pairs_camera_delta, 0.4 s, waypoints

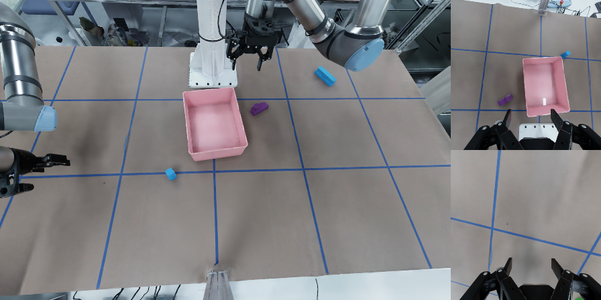R -607 59 678, -2 18 98, -97 25 -6, 87. L 72 -285 665, -11 54 84, -99 4 -15, 87. Camera 789, 5 -42 -91

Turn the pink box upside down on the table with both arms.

R: position x=+201 y=+17 z=+17 rotation rx=+10.8 ry=-0.2 rz=+1.9 | L: position x=+0 y=+0 z=+0 rotation rx=+0.0 ry=+0.0 rz=-0.1
